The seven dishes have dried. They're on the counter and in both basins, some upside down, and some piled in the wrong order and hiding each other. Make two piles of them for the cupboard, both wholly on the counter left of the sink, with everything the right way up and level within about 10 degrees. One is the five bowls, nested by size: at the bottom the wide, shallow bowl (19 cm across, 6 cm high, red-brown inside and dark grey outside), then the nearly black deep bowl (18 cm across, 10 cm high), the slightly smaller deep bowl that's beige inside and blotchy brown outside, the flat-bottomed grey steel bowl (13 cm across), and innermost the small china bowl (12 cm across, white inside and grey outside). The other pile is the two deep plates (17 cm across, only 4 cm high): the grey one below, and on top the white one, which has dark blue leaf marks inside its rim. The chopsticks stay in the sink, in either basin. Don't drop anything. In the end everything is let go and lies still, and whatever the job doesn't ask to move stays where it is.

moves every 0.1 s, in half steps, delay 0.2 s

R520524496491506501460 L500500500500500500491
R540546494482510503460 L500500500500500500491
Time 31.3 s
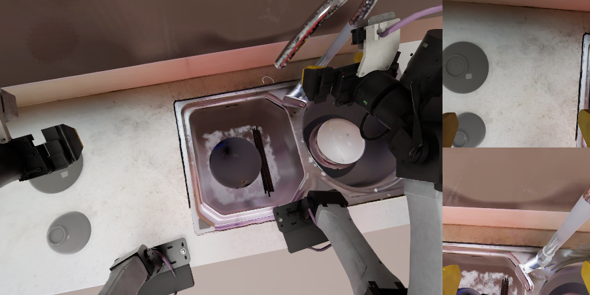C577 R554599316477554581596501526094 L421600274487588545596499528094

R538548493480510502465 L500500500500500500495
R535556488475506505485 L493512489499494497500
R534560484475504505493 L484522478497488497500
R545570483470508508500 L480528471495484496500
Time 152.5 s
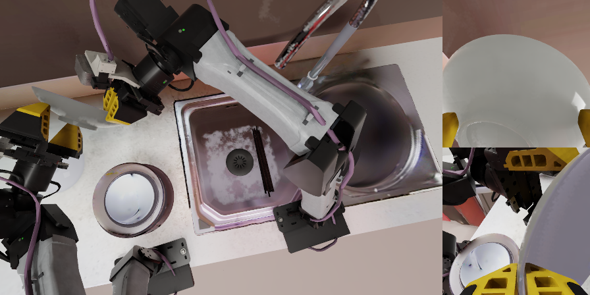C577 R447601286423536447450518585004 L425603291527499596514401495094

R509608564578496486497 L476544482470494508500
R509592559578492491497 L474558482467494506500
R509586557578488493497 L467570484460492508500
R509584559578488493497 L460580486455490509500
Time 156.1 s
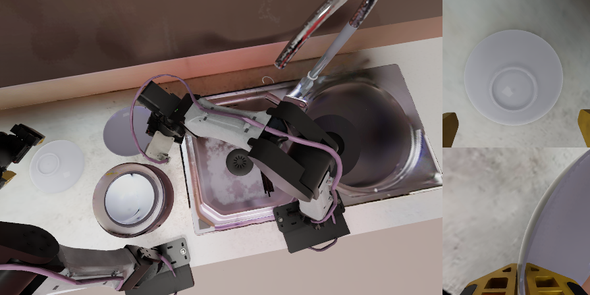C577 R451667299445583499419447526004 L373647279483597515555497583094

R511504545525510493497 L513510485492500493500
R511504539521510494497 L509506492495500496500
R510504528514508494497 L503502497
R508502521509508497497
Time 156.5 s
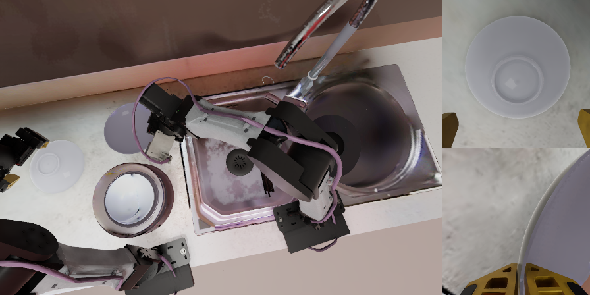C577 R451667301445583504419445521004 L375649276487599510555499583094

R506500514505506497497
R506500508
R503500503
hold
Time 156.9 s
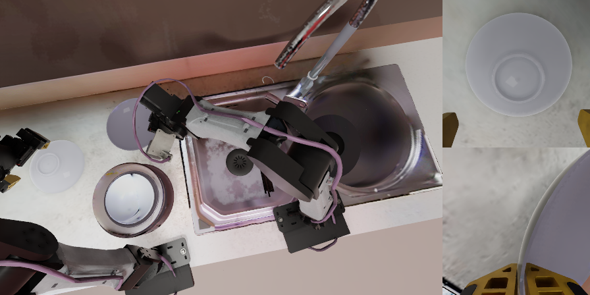C577 R452668304447584511418446520004 L375649276487599509555500583094

hold
hold
R501498498498500499522 L497522503500500500494
R501498498498500499522 L494544505500500500494
R516480495498500499516 L494564506
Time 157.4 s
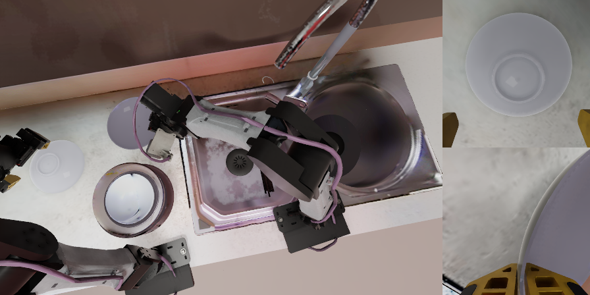C577 R452668305447584512418446520006 L375649276487599509555500583093

R533462489 L491576508
R545442485 L489566509
R551434478495500494500 L486552510
R547446477494498494500 L488536511
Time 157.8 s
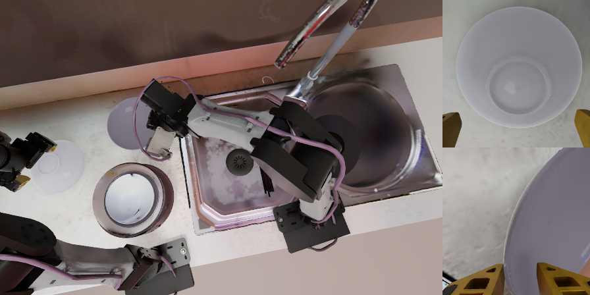C577 R453664306445583514420443520025 L375658276489599508555500583089

R539468475491496489500 L489528507
R532486477490496486500 L494522506
R524490478492496487500 L497522501
R516480482493496489500 L498520499
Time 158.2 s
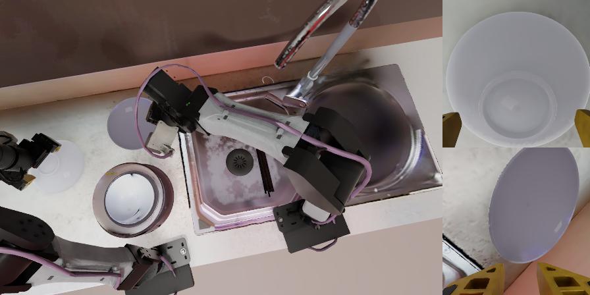C577 R456653306443581515422441520025 L373663277487599509555500583089

R513474485496496492500 L500518500
R512474487496496492500 L500518500
R513476485496496492500 L501518498
R513478485496496492500 L501518498
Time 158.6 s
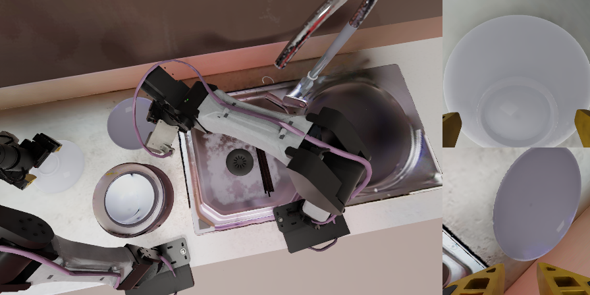C577 R457651305445582514420443521025 L373664278487599509555500583089

R513478485495496494500 L501518496
R515484486495496494500 L501516496
R515488486495496494500 L503514497
R513490485497496495500 L503512497
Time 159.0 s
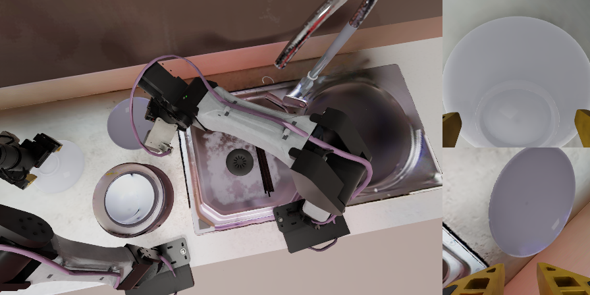C577 R457648305445583514420444521025 L373665278487599509555500583089

R511490485497496495500 L503512497
R510490487497496495500 L503510497
R512490487497496495500 L501508498
R509492490497496495500
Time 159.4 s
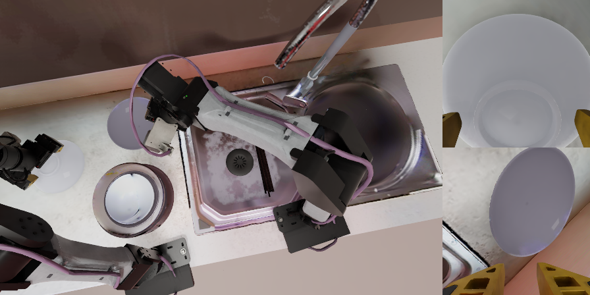C577 R457648305446583514420444521025 L373666278487599509556500583089

R507496492
R504500495
R503504497
hold
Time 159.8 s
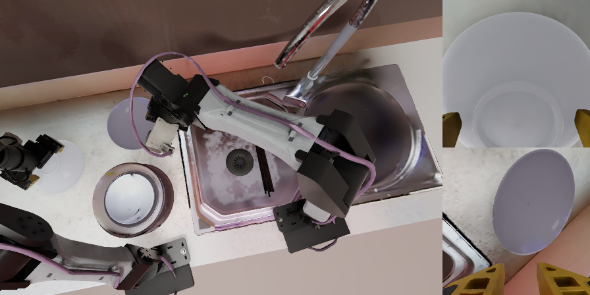C577 R458646304447584512419445521025 L373667278487599509556500583089

hold
hold
hold
R497500501499500502510 L500500500500500500460
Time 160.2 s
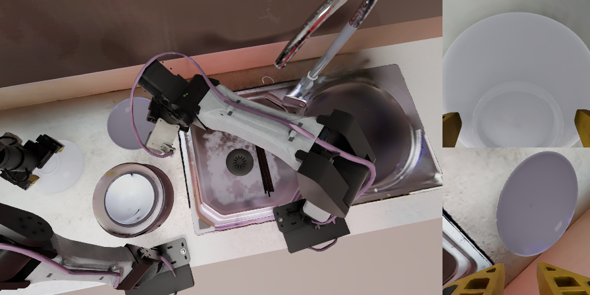C577 R459647304448584511418446521025 L373667278487599509556500583089

R497500501499500502510 L500500500500500500460
R497500501502500501505 L500500500500500500460
L503502497498500499460
L501500496498500499460
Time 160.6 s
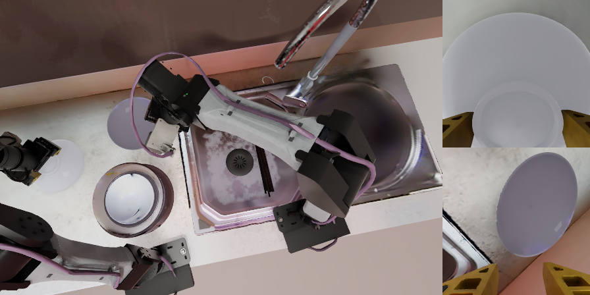C577 R458647303447584511418446521034 L373666278487599510556499583066

L501500496498500499460
L501500496
L501500496
R498498499494504506500 L501470498
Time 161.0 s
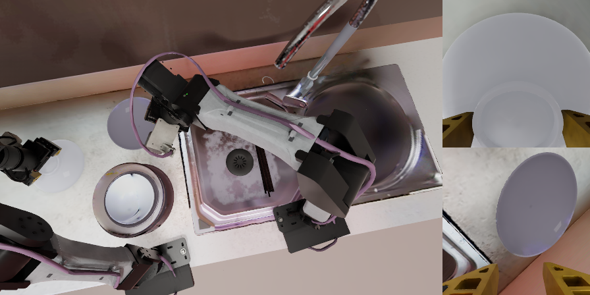C577 R458647304447584511418446521034 L373666278487599510556499583066

R497496495486504510500 L498440499
R499496491484504510500 L497436501
R500494485476506516500 L498430508517498499490
R500490481469506520500 L502432513532498497490
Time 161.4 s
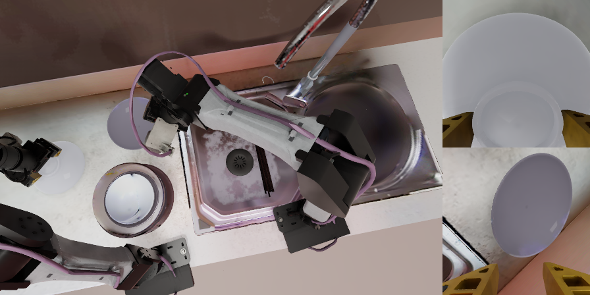C577 R457646304445583510420444521034 L374665277489599507556500583066

R497488476461506525500 L514426521547498496490
R496488474458506527500 L523414526559496493490
R495488469456506528500 L530406539565496493490
R493486469453506529500 L531404554571498495490
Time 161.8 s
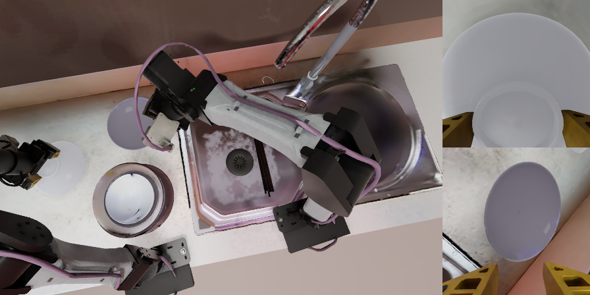C577 R457644303439579505425440529034 L376663276494599511555494584066

R491480470453506529500 L536406559573498494490
R490478472453506531500 L540406561574498490490
R491476470453504531500 L539402562574498490490
R492474470453504531500 L540396565575498488490
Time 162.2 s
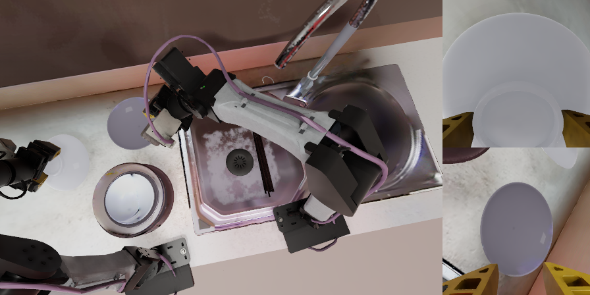C577 R456642301428569492436438545034 L384657277502594535550469581066

R492470472453502531500 L542390566577498488490
R491468474453502529500 L545386564577498488490
R493466477451502529500 L546382562579500487490
R494466477451502529500 L544378560579502487490
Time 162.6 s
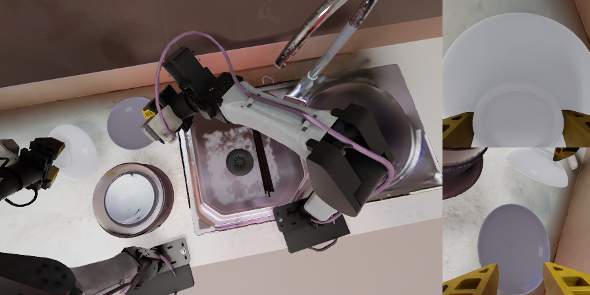C577 R455639299419557484446439558034 L391652280508584554544449574066

R496464478451500529500 L544374560581504488490
R498462480451500529500 L547370557581506488490
R498458480451498529500 L548362553581510488490
R501456484451496529500 L550356549581514488490
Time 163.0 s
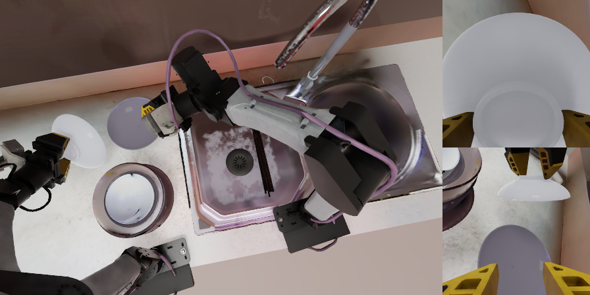C577 R454635297412540476456447573034 L401646285513565575533426559066

R503454484452496527500 L551352545579516489490
R502456486452494525500 L555350538576520492490
R504460489453494523500 L553352531571522495490
R505464489452494521500 L551352524568524498490
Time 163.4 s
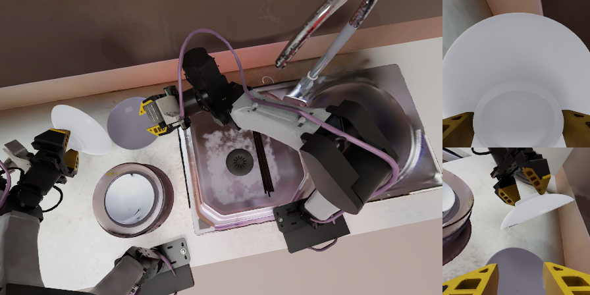C577 R453629296407522470464459584034 L407639288516543589520411540066

R507474492453494517500 L549356517565524501490
R508482494452494514500 L550358509560524502490
R508482494453492515500 L551360503557524505490
R509482497454494513500 L553360498556524509490
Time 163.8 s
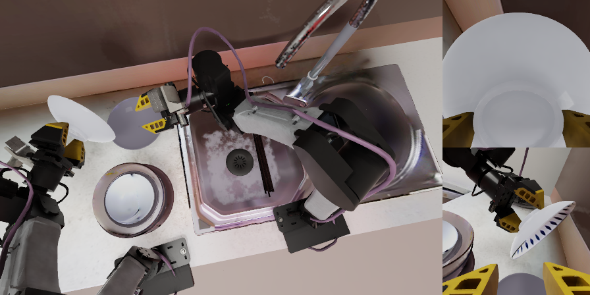C577 R454621295406504467467471590034 L413630291521522595510403521066

R509490497466494508500 L545378495548522515490
R508500496476496503500 L537396495538520518490
R505508497485498500500 L527412494531516522490
R504520501487500496500 L523426493526514523490
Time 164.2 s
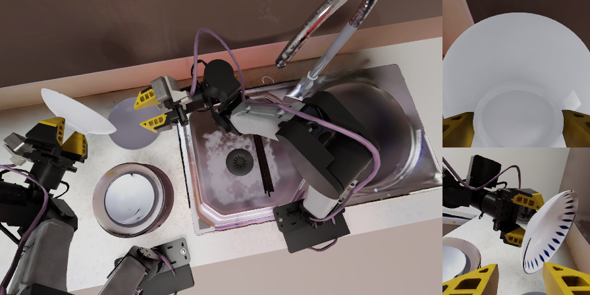C577 R454617294407492464466484592034 L416623293525508597503400507066

R501528503487500494500 L523434494523512522490
R501530503489502495500 L521438494521512521490
R501530504491502495500 L518444495519508521490
R499520504493502496500 L511452497517506520490
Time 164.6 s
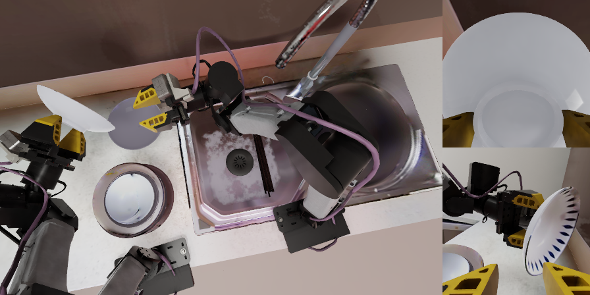C577 R455615294408489463465486593034 L418619292528502596504400501066

R499506504 L504464499514502517490
L497478501509500511490
L495486503505498506490
L495492503
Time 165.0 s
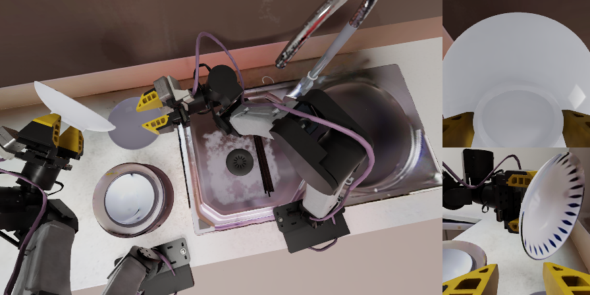C577 R455618294407490464464490593034 L420614292532498595510401495066

L495498503
L496502501
L497502501
hold
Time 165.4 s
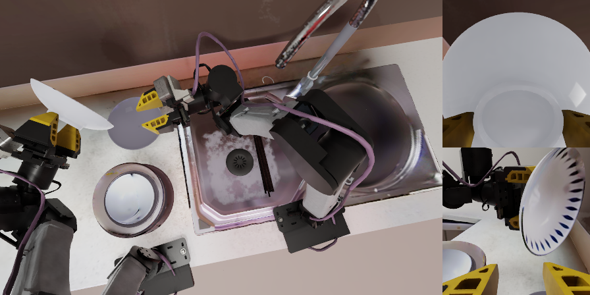C577 R455618294407490464465491593034 L420612292532497595513401492066

hold
hold
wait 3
R482492492
R464486489
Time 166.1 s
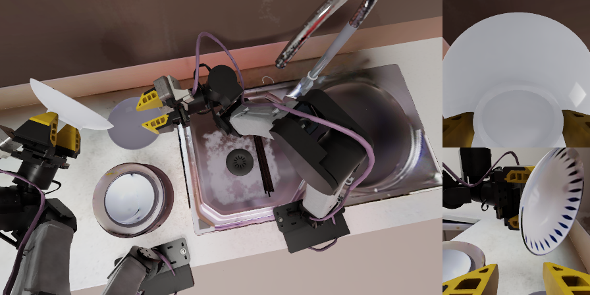C577 R455618294407490465465491593034 L420612292532497595513401492066

R447480483
R437474480
R443478487
R452490493
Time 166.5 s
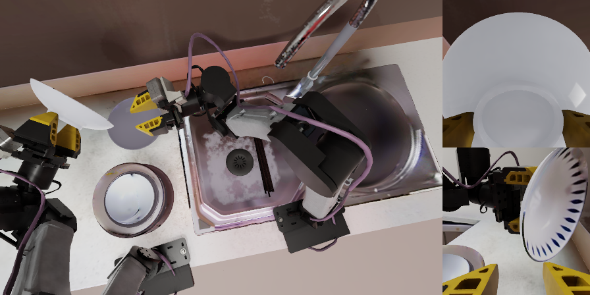C577 R450617292407490464465491593034 L420612292531497595512401493066

R459498498
R461504496
R466504496
R470502497
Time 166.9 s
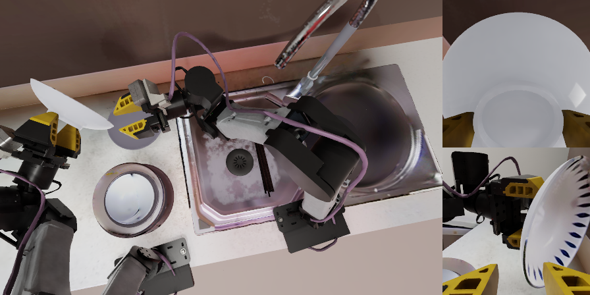C577 R444614290407489465466490593034 L420612292531497595513401493066

R471500497
R470500495
R470500495
R476500495
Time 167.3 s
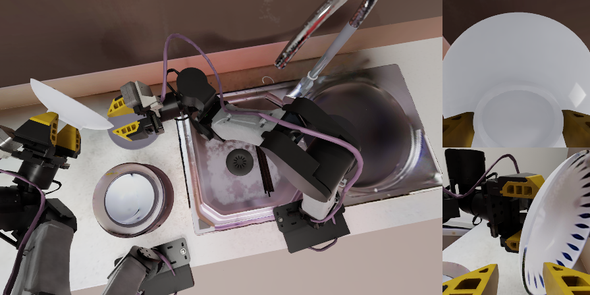C577 R441614289407490465466491594034 L420612292531497595513401493066

R482502498
R487500500
R487500500
R488500498
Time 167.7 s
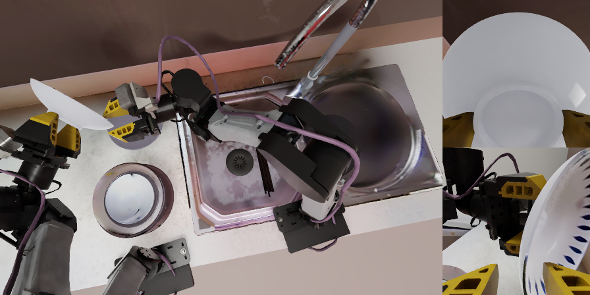C577 R439614288407490466466491594034 L420612292531497595513401493066

R488500498
R490500499
R494500498
hold
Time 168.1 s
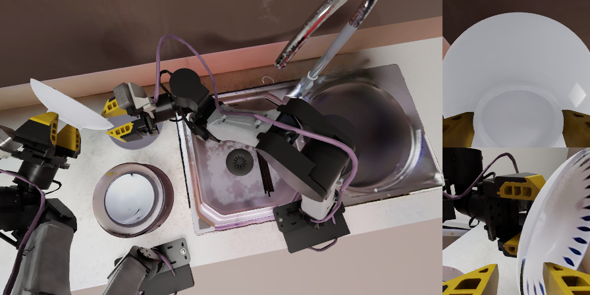C577 R438614289407490465466491594034 L420612292531497595513401493066

hold
R500500500502500501465
R500500500502500501465
R500500500500500500487
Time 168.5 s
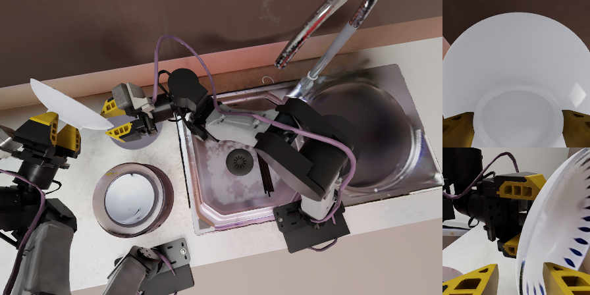C577 R438614288407490465466490594024 L420612292531497595513401493066

hold
hold
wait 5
R501510504511500497496 L498500499500500500530
R504520508521502492496 L498500499500500500530
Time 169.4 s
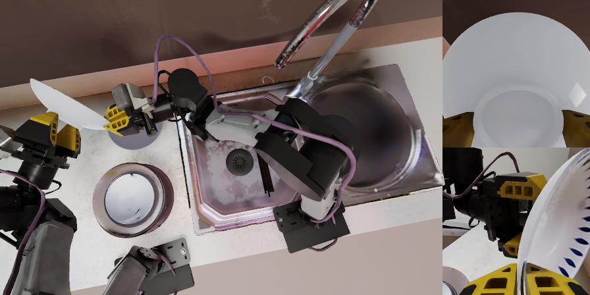C577 R438614288407490465466490593005 L420612292531497595513401493066

R507532511533502487496 L500500500500500500525
R512528514542502488497 L498506499
R517538518541504481497 L494506479
R522548524543506478497 L489506461
